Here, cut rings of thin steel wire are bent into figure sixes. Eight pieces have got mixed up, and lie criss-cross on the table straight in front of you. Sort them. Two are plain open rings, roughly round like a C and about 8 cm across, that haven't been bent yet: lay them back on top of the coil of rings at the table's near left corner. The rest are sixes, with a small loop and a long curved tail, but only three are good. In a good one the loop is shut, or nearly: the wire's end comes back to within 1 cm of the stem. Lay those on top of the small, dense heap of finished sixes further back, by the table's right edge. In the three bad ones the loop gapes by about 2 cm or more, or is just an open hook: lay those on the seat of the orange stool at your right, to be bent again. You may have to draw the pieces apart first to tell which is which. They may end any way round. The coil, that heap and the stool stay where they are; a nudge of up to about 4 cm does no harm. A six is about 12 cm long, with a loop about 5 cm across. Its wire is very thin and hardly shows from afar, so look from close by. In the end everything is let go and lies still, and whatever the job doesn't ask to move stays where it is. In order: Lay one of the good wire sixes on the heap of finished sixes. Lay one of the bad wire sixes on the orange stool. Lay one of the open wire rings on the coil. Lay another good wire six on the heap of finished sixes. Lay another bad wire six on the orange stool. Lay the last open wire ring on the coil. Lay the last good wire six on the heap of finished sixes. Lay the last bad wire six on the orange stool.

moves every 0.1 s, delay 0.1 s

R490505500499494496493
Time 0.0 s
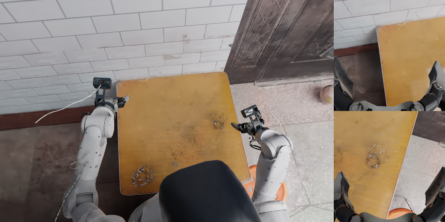C566 R586778363469558576592497540127e587775247 L437738373503558581600500497126e414746261

R481510499498488492493
R475512499498484490487
R473513499498483490491e529492508
R473513499498484490487e533490510
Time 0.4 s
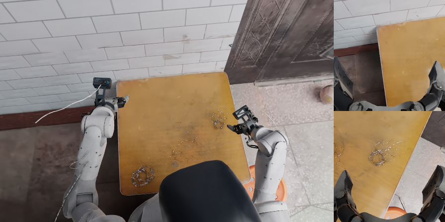C566 R578782363463563568583489555115e591774249 L437738373503558581600500497126e414746261

R473515498497483489491
R472514499497483489487
R473513500498483490491e524487521
R473513499498483490487e527484523
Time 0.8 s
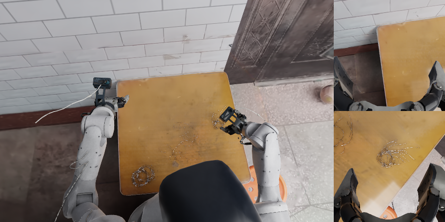C566 R567788363458571556565480574100e600770255 L437738373503558581600500497126e414746261

R475515498497483489491
R472513498498483489487
R472512500498484490491e510485529
R473512500498483490486e511482532
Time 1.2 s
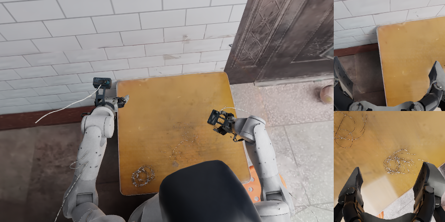C566 R556793362457580543542475587085e606765264 L437738373503558581600500497126e414746261

R476514500498483488490
R473513499498483489487
R472512499498484490491e492486532
R473512500498484490487e493483533
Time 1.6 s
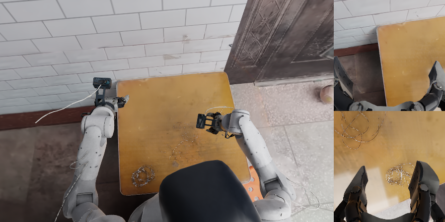C566 R545799362461587530516474595069e606761276 L437738373503558581600500497126e414746261

R476513500498483489491
R474512500497483489487
R473512500497484490491
R474512501498484490487e491465540
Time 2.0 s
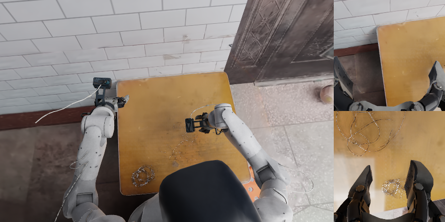C566 R534804362469593518489478597053e600754289 L437738373503558581600500497126e414746261

R477513501499483488491
R480513502499483487487
R477512501498483488490
R481512503499484488487
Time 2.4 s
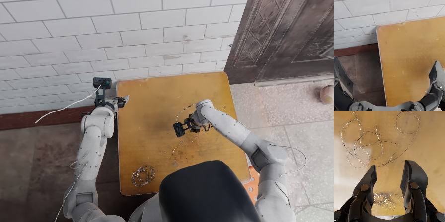C566 R522810361479597507463485592038e594740304 L437738373503558581600500497126e414746261

R485511504500486488491
R494506505501491492495
R496504505501493493494
R494506503500493494494e467472508
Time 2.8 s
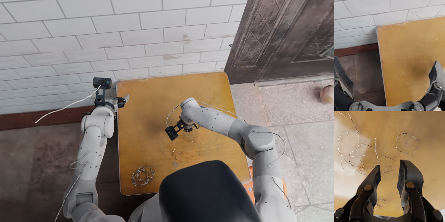C566 R515813361489599502447492584026e580724314 L437738373503558581600500497126e414746261

R492504503500493494500
R499503506501494494500
R497503504500496496500
R497503503500496496500
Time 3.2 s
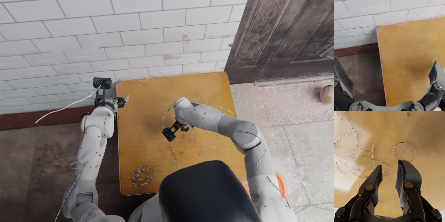C566 R512815361495600500439497579022e569717316 L437738373503558581600500497126e414746261

R499502503501497497500
R500502503501497497494
R497502501500497498494
R496502502500497497500
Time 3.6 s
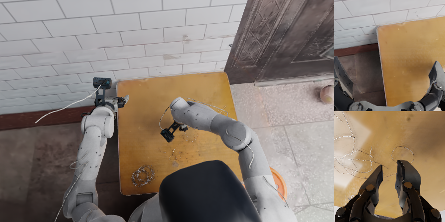C566 R510816362498600500435499576018e561714315 L437738373503558581600500497126e414746261

R500501502
R503499504
R502499503
hold
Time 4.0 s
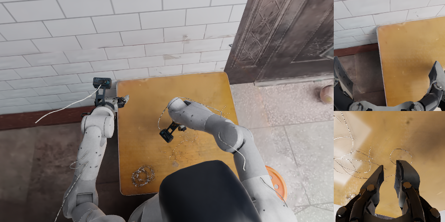C566 R509817362500600499433501574017e556712314 L437738373503558581600500497126e414746261

hold
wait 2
R501507501
R501512502
R502514501500501500500
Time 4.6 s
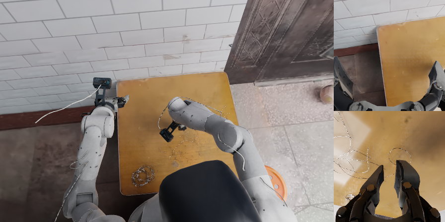C566 R509818363500600500433500575017e556713314 L437738373503558581600500497126e414746261

R501509500
R500507500
R499507501e492500497
R500508500e491501497
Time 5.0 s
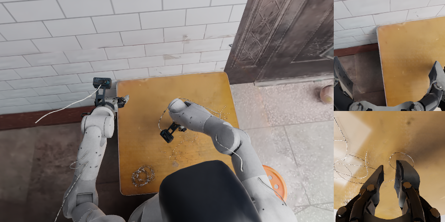C566 R509822362500600499434500575017e554716313 L437738373503558581600500497126e414746261

R503507503
R502505502
R500505500
R500505500
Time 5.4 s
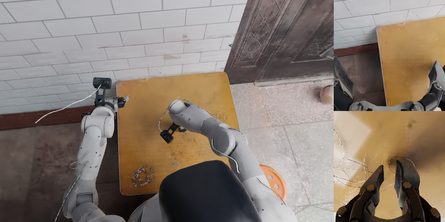C566 R510824363500600500434500575017e552717312 L437738373503558581600500497126e414746261

R500503500
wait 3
R500501500
R500502500
hold
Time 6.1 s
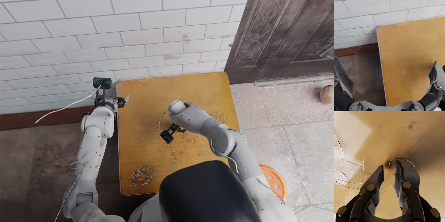C566 R510825363500600500434500575016e551718312 L437738373503558581600500497126e414746261

hold
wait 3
R501502499500500500493
R501502499500500500493
R501502499500500500487
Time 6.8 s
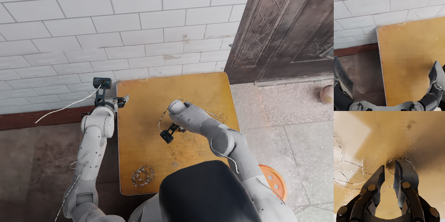C566 R510825363500600500434500575011e551718312 L437738373503558581600500497126e414746261

R499499501500501501492e499499500
hold
hold
hold
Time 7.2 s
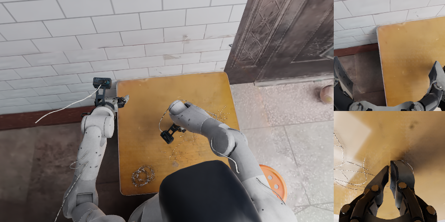C566 R510825363500600500434500575001e552717312 L437738373503558581600500497126e414746261

hold
R499487501
R500476500
R500471502
R499472501
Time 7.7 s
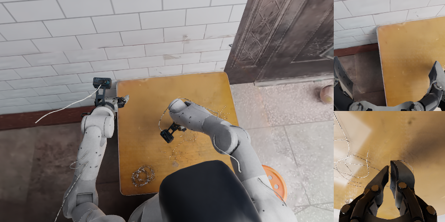C566 R510819362500600500435500576001e553713313 L437738373503558581600500497126e414746261

R499483500
R500494500
hold
hold
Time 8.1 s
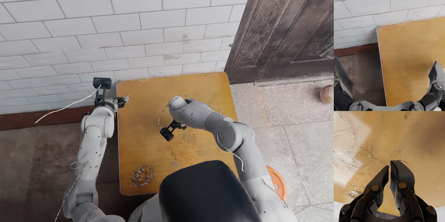C566 R510814363500600500434500575001e556707314 L437738373503558581600500497126e414746261

hold
R512500503500498500500
R525500507500496500500
R534500511500495499500
R536500510500495499500
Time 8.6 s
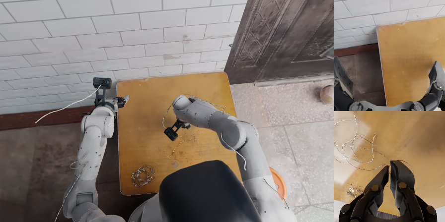C566 R516814364500600500431500573001e559706315 L437738373503558581600500497126e414746261

R536501510500495500500
R536501510500495500500e512487502
R536500510500495500500e509487501
R539500511501494498500
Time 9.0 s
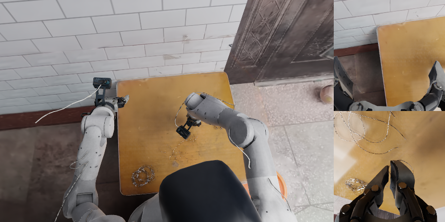C566 R530814367499600499426500567001e566702316 L437738373503558581600500497126e414746261

R539500511501495499500
R537500510500495500500
R537500510500495500500
R537501510501495499500
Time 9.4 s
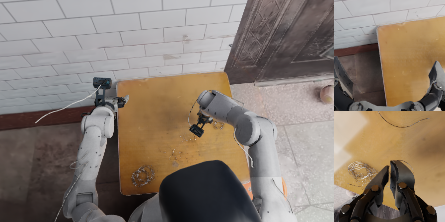C566 R545815371499600499420500560001e572700317 L437738373503558581600500497126e414746261

R523500506
R519502505500497500500
R519504506500496501500
R521504506500498499500
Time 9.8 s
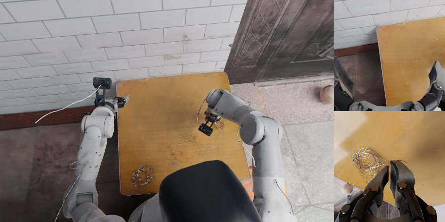C566 R554815373499600500417499555001e576700317 L437738373503558581600500497126e414746261

R514507503500498499500
R511508503
R511508502500498500500
R508508502
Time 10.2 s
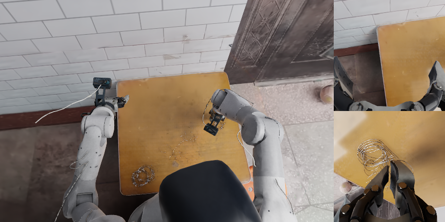C566 R560817374500600500415500553001e577702317 L437738373503558581600500497126e414746261

R506508501
R504507501500499500500
R504505501
R504505501500499499500
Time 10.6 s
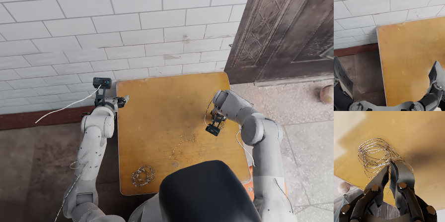C566 R562820375500600500415500552001e577704317 L437738373503558581600500497126e414746261

R504506501
R503506501
R502504500
hold
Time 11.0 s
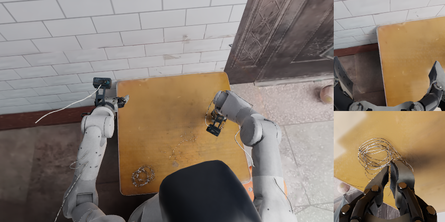C566 R563822375500600500414500551001e577706317 L437738373503558581600500497126e414746261

hold
hold
R500500500500499500515
R500500500500499500515
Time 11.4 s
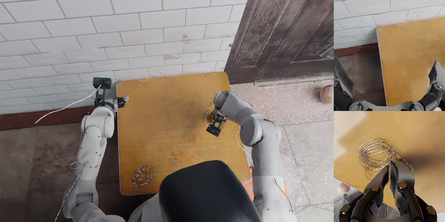C566 R563822375500600500414500551002e577706317 L437738373503558581600500497126e414746261

R500500500500499500511
hold
hold
hold
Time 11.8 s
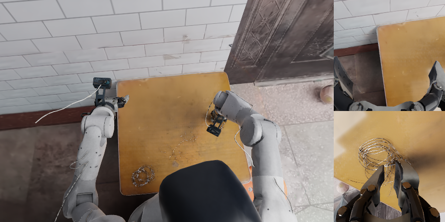C566 R563822375500600500414500550015e577706317 L437738373503558581600500497126e414746261

hold
R497489499500503500500
R494479497500506500500
R486478493500511501500
R481483489500516501500
R477490486500518501500
